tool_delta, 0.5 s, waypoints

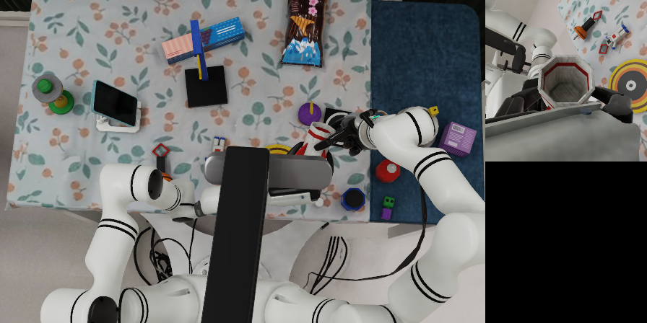R 161 1198 280, -85 46 -25, 28 80 53, 51, tips -3 67 131, -2 138 138, -12 91 82, -30 90 78, -49 95 76. L 151 1209 264, 38 -12 92, 92 -5 -39, 52, tips 16 62 135, 18 133 142, 22 87 83, 39 88 76, 57 95 71. Camera 1449, 0 98 20, 100 0 0

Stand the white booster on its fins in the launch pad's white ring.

R500500500500500500451 L500500500500500500459t500500500i500500500m500500500
